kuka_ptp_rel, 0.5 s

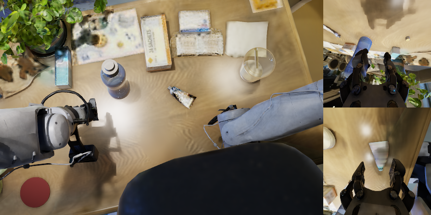R joints 4 -52 -47 -120 147 -8 -73, 225 -246 52, 4 -35 -94, -100 0 -4, 74. L joints -35 -69 77 -114 113 -5 -10, 378 190 121, 29 -24 -93, 15 97 -20, 40. Camera 187 20 1059, 16 -4 -99, -22 -97 0

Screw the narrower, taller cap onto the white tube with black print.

R: PTP_REL {A1 0.05, A2 -3.92, A3 7.73, A4 7.36, A5 11.57, A6 -3.62, A7 1.19}
R: GRIP(74.2)
L: PTP_REL {A1 0.75, A2 1.53, A3 0.19, A4 6.09, A5 -6.97, A6 -0.90, A7 9.15}
L: GRIP(41.0)
